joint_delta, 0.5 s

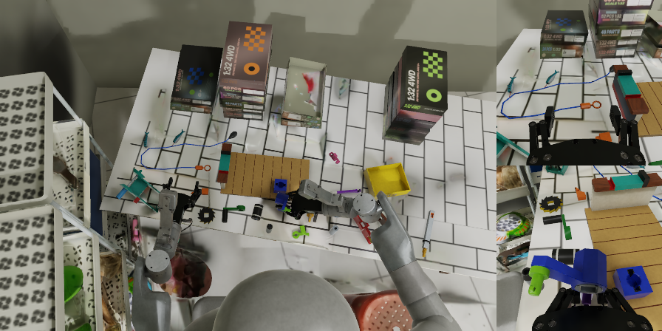R joints 19 37 -33 -87 18 13 55, 431 -60 62, 20 85 -48, 97 -23 0, 18. L joints 22 8 -2 -121 -6 25 -8, 459 229 125, 96 -13 -27, -13 -99 0, 69. Camera 68 54 1236, 38 -1 -93, 2 -100 2

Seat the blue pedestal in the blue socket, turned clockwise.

R514522521440521559508489
